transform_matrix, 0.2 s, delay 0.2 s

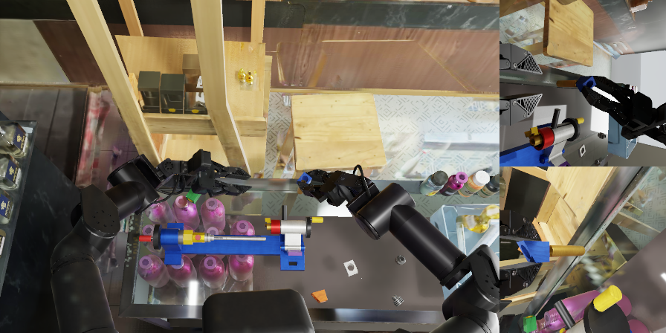R 529 -167 105, 43 52 -74, -76 65 1, 29. L 517 9 111, 8 -88 -47, -100 -9 -1, 28. Camera 52 12 1342, 39 -1 -92, 2 -100 2
right matrix: -0.483 -0.762 0.431 0.529 -0.561 0.647 0.516 -0.167 -0.672 0.007 -0.740 0.105; gripper: 0.029
left matrix: 0.037 -0.996 0.083 0.517 -0.470 -0.091 -0.878 0.009 0.882 -0.006 -0.471 0.111; gripper: 0.028

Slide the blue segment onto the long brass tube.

right matrix: -0.483 -0.763 0.430 0.530 -0.562 0.647 0.515 -0.167 -0.671 0.007 -0.741 0.098; gripper: 0.000
left matrix: 0.038 -0.996 0.084 0.517 -0.470 -0.092 -0.878 0.009 0.882 -0.006 -0.471 0.111; gripper: 0.027
